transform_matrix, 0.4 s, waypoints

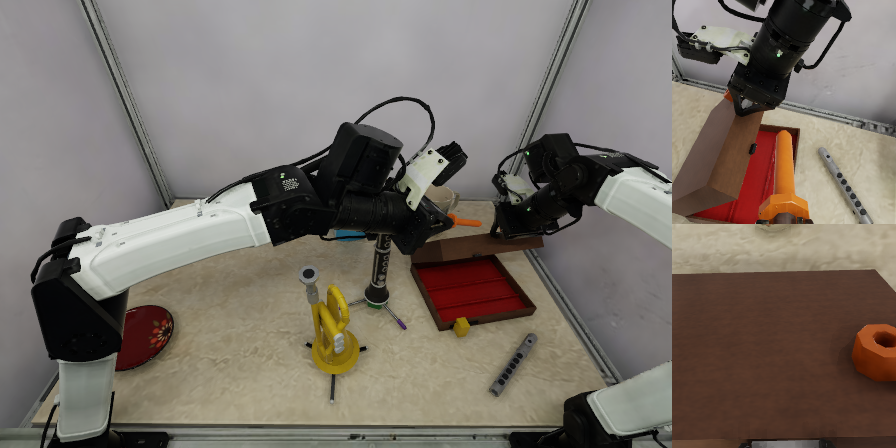R 344 -345 211, 48 9 -87, 18 -98 0, 30. L 208 -153 352, 32 -87 -38, -94 -35 0, 9. Camera -170 7 659, 77 0 -64, 0 -100 0
right matrix: 0.857 0.177 0.484 0.344 0.153 -0.984 0.090 -0.345 0.492 -0.003 -0.870 0.211; gripper: 0.030
left matrix: 0.131 -0.938 0.321 0.208 -0.359 -0.347 -0.867 -0.153 0.924 -0.001 -0.382 0.352; gripper: 0.009

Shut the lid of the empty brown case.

right matrix: 0.883 0.186 0.431 0.295 0.165 -0.983 0.086 -0.355 0.440 -0.005 -0.898 0.169; gripper: 0.028
left matrix: 0.132 -0.937 0.323 0.208 -0.359 -0.349 -0.866 -0.153 0.924 -0.002 -0.383 0.352; gripper: 0.003
